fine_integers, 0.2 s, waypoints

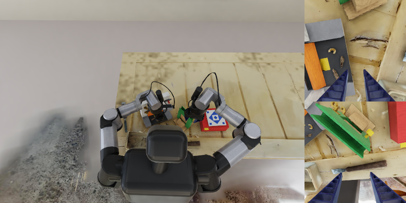R 355 -215 204, 5 12 -99, -17 -98 -13, 54. L 409 -17 105, -1 -25 -97, -97 -25 8, 30. Camera -134 11 1269, 51 3 -86, 2 -100 -2
35548,-21488,20403,-30037,2645,-658,5378,40857,-1696,10489,23174,-17797,2136,3023

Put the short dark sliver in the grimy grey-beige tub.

32939,-21754,17661,-28904,7330,545,5528,43536,-325,8271,23392,-19980,1401,2998
